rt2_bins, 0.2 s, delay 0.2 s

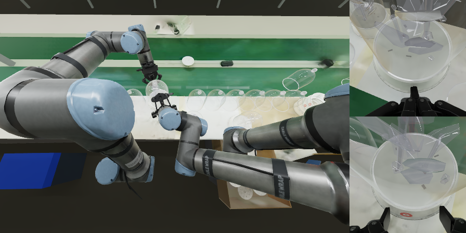R 333 69 140, 49 18 -85, 35 -94 1, 76. L 479 124 150, -49 -18 -85, -35 94 0, 0. Camera 71 -1 755, 33 0 -94, 0 -100 1

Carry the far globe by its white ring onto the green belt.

0 137 130 131 128 128 130 36 137 132 131 128 127 131 255
